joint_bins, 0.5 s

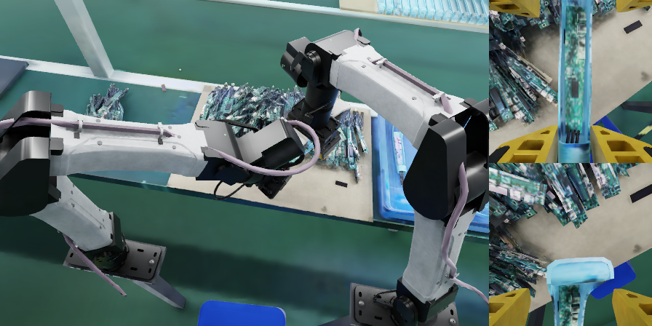R joints 39 115 104 -80 0 74, 294 -70 138, -3 -1 -100, -57 -82 3, 57. L joints -63 90 61 -30 -16 -23, 214 -10 129, 47 -32 -82, -58 -81 -2, 21. Camera -122 -5 718, 50 10 -86, 18 -98 0

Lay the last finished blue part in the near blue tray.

128 128 128 128 130 128 157 128 128 128 128 128 128 22
